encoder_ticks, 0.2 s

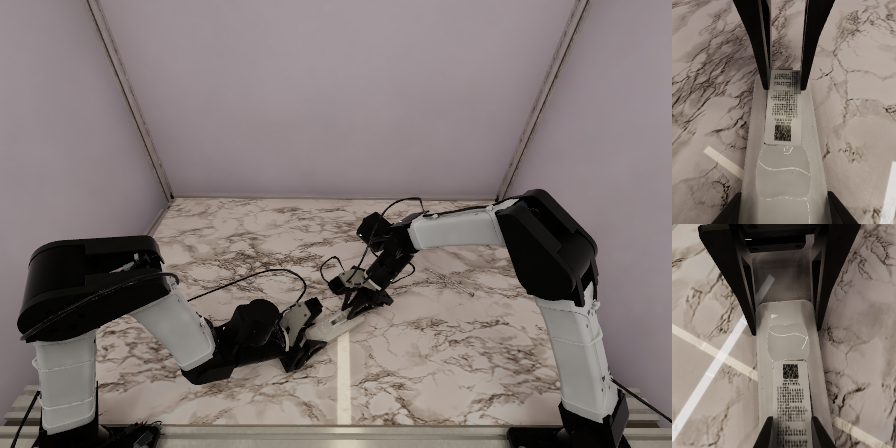R joints 42 125 86 -41 -41 -73, 258 -32 42, -32 59 -74, 88 47 -1, 22. L joints -60 113 29 53 -1 -1, 216 41 13, 46 -74 -49, -85 -53 0, 51. Camera -159 9 644, 77 -1 -64, 0 -100 2
2522,3470,3032,1582,1583,1218,22,1362,3333,2382,2656,2036,2039,51

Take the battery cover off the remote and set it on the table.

2527,3450,3070,1512,1639,1219,17,1363,3338,2384,2654,2040,2033,9
